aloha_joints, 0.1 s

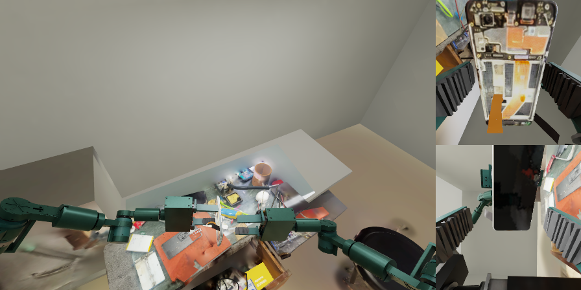R joints -80 72 62 -54 132 68 -37, 388 -73 224, -1 100 1, 1 1 -100, 76. L joints 37 68 26 -60 -48 -44 -109, 430 18 213, 6 -99 -13, 6 -13 99, 74. Torso joints 61. Base. Camera 59 -1 892, 74 0 -68, 0 -100 0
[0.638, 1.182, 0.451, -1.051, -0.841, -0.774, -1.897, 0.92, -1.392, 1.255, 1.078, -0.941, 2.302, 1.195, -0.643, 0.96, 0.061, 0.000, 0.000, 0.000]

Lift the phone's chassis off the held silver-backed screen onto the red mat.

[0.644, 1.244, 0.483, -0.914, -0.830, -0.931, -1.932, 0.79, -1.375, 1.270, 1.068, -0.960, 2.290, 1.163, -0.612, 0.94, 0.061, 0.000, 0.000, -0.001]
